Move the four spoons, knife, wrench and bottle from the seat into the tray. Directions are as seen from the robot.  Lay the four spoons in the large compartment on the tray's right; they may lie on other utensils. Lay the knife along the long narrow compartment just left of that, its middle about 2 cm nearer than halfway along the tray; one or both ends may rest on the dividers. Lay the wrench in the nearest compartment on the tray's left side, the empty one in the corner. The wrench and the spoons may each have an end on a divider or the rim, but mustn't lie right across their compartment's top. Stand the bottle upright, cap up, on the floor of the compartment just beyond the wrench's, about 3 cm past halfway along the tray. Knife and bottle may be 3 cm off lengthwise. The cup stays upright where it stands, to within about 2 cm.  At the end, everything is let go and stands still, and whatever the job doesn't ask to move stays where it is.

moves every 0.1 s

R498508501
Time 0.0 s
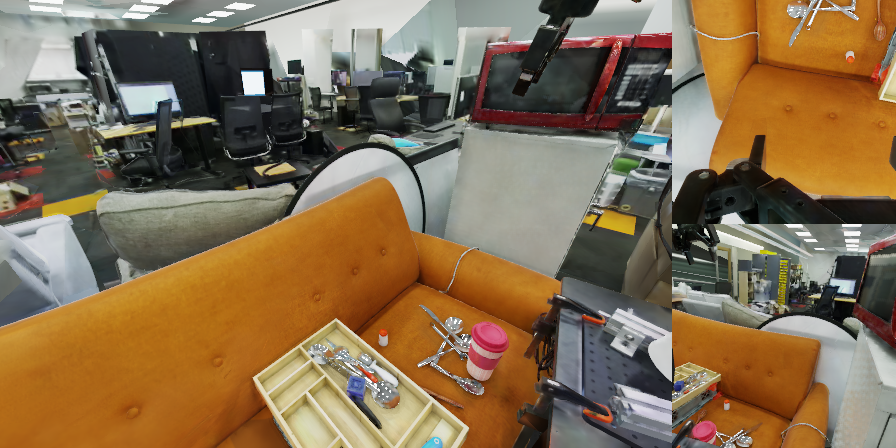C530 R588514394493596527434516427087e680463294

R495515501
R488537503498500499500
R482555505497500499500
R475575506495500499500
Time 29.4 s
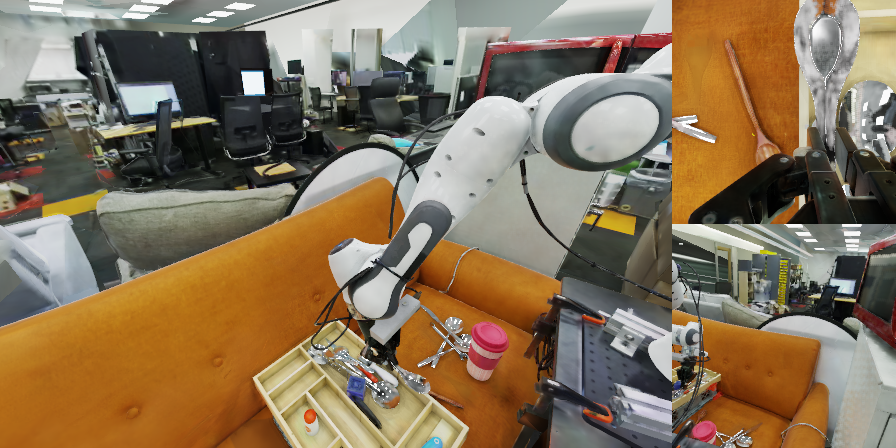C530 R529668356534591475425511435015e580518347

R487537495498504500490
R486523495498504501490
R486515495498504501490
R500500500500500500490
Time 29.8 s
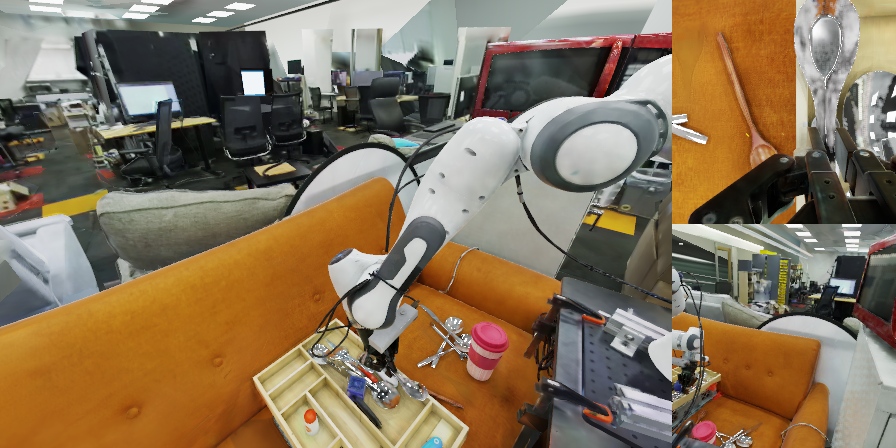C530 R529675356534590475425511435015e579525348

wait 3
R498499498
R495498496499502500490
R492499494
R489499492498503500490
R488501491498503500490
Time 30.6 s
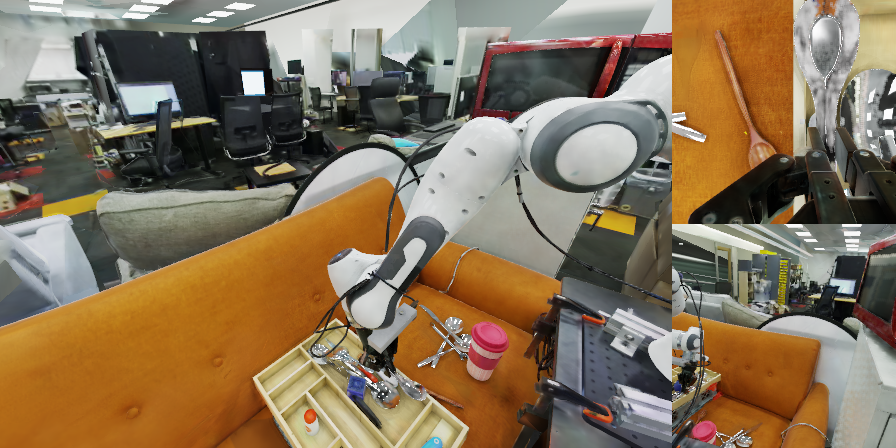C530 R528675356534591475425510435015e579525348

R489503491498504500490
R492507492498504500490
R494510493498504499490
R495512493498503499490
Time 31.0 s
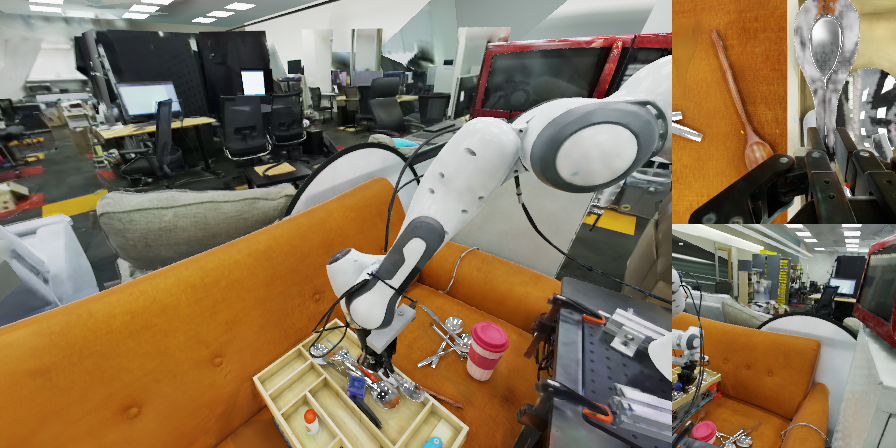C530 R527675356534591475425510435015e579525347

R494513494498503499490
R494512494498503500490
R493510494498503500490
R493508494498503500490
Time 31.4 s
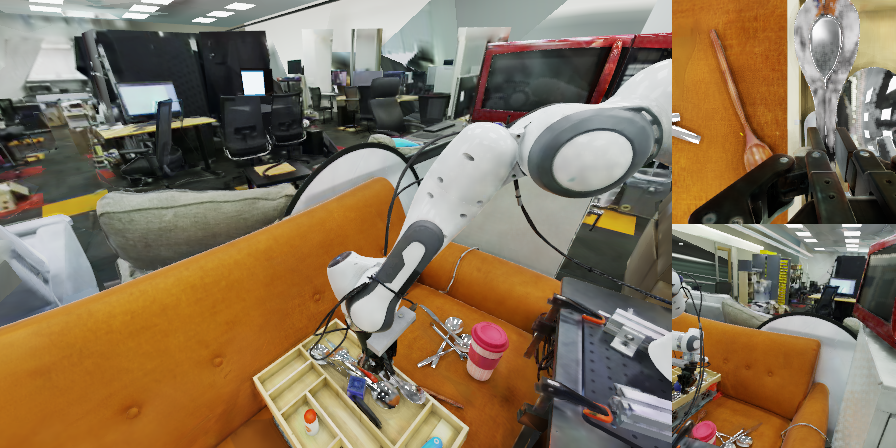C530 R528677355534591474425510435015e579527348

R492507494499503500490
R493506494499503500514
R493506494499503500509
R494505495498503500509
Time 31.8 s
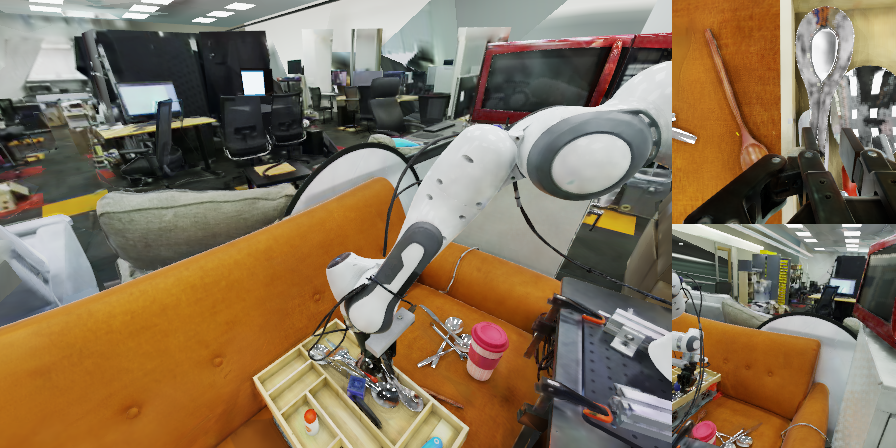C530 R526678355533591474424509436023e578528347

R496504497
R499503499
hold
R501498500
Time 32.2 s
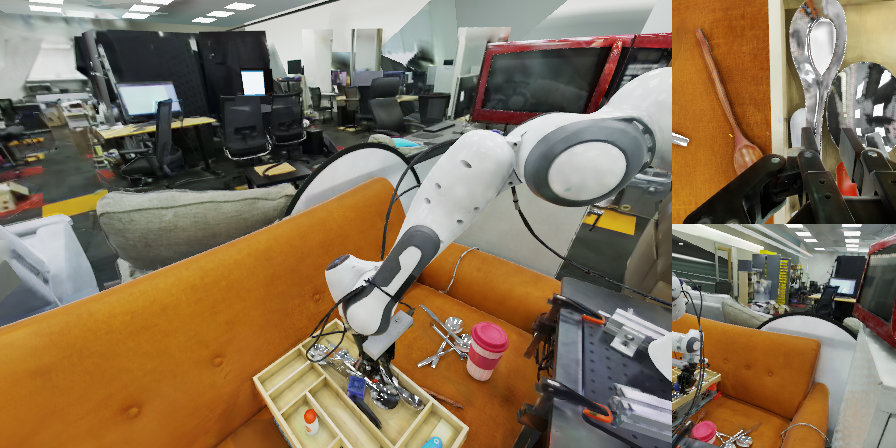C530 R525679354533590473423509437023e578530347

R501497500
R502498500
R502498500
R502499500
